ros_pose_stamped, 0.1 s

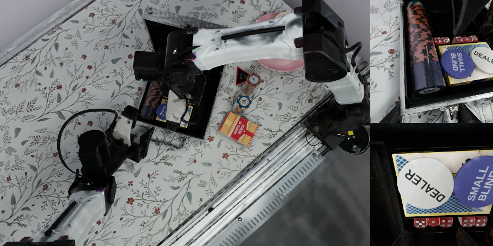R 303 -94 48, -1 -2 -100, 84 55 -2, 51. L 316 52 31, 27 -80 -53, -92 -38 11, 62. Camera 107 62 767, 18 -14 -97, -65 -76 -1
right_pose: {position: {x: 0.3027, y: -0.0939, z: 0.0480}, orientation: {x: -0.476, y: -0.880, z: 0.010, w: 0.000}}
right_gripper: {position: 0.0509}
left_pose: {position: {x: 0.3156, y: 0.0519, z: 0.0308}, orientation: {x: 0.742, y: -0.464, z: 0.373, w: 0.308}}
left_gripper: {position: 0.0619}

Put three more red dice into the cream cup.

right_pose: {position: {x: 0.3020, y: -0.0916, z: 0.0373}, orientation: {x: -0.474, y: -0.880, z: 0.010, w: 0.000}}
right_gripper: {position: 0.0501}
left_pose: {position: {x: 0.3136, y: 0.0548, z: 0.0268}, orientation: {x: 0.753, y: -0.454, z: 0.362, w: 0.309}}
left_gripper: {position: 0.0448}
